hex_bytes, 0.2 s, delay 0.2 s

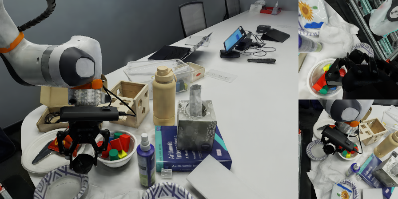R -203 455 395, -8 90 -44, -93 -23 -29, 61. Camera 558, -2 53 85, 100 4 0

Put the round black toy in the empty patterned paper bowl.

7E286F8437DB8217E8C16
